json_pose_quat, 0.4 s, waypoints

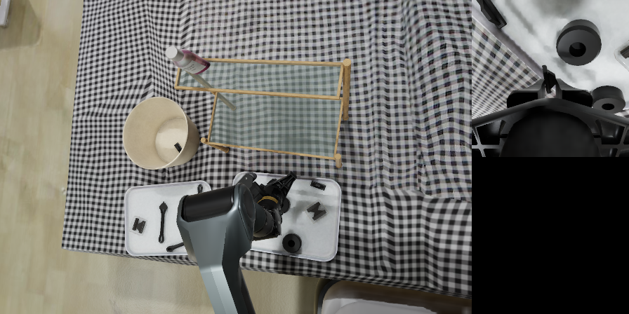R 457 -33 607, 84 55 -4, -30 51 81, 51. L 324 379 50, 41 10 -90, -69 69 -24, 15. Camera 296 211 931, 11 31 -95, 8 -95 -30
{"right": {"position": [0.457, -0.033, 0.607], "rotation": [0.503, 0.128, 0.708, 0.479], "gripper": 0.051}, "left": {"position": [0.324, 0.379, 0.050], "rotation": [0.215, -0.394, 0.893, -0.039], "gripper": 0.015}}

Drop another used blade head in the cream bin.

{"right": {"position": [0.455, -0.034, 0.616], "rotation": [0.509, 0.124, 0.701, 0.484], "gripper": 0.050}, "left": {"position": [0.292, 0.371, 0.074], "rotation": [0.190, -0.387, 0.902, -0.032], "gripper": 0.000}}
